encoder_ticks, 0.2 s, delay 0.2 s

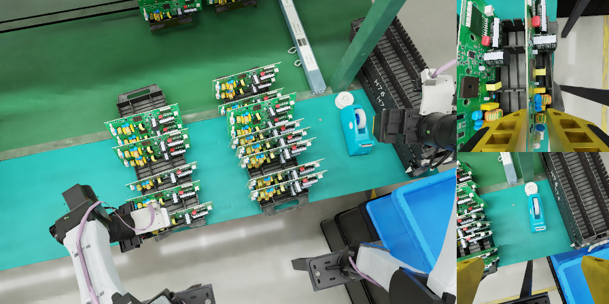R joints -26 76 98 -84 -6 -11, 252 -335 309, 46 -10 -88, -23 -97 0, 94. L joints 22 83 51 -66 29 110, 212 232 84, 6 -49 -87, -100 -8 -3, 17. Camera 80 71 939, 30 -7 -95, -23 -97 0
1753,2913,3158,1093,1979,1919,94,2300,2996,2632,1292,2375,3301,17

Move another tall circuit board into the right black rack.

1753,2913,3158,1093,1979,1919,94,2299,2927,2633,1293,2372,3300,19
